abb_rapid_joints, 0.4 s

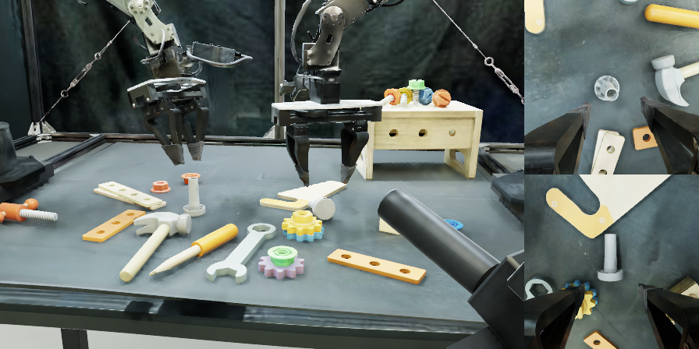R joints 6 9 24 0 55 75, -45 -113 64, 0 1 -100, 38 -92 -1, 52. L joints 0 1 33 -20 37 28, -43 88 89, -21 -34 -92, -95 27 12, 42. Camera -755 -118 270, 95 13 -27, 13 -99 0
T_ROB_R: MoveAbsJ [5.8,8.8,24.3,-0.4,55.4,74.9], vmax, fine, tool0;
T_ROB_R: g_MoveTo 52.0;
T_ROB_L: MoveAbsJ [0.1,1.4,32.7,-20.1,37.2,28.0], vmax, fine, tool0;
T_ROB_L: g_MoveTo 41.7;

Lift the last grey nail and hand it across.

T_ROB_R: g_MoveTo 52.3;
T_ROB_L: MoveAbsJ [14.0,5.0,28.0,-48.1,47.1,52.8], vmax, fine, tool0;
T_ROB_L: g_MoveTo 42.4;
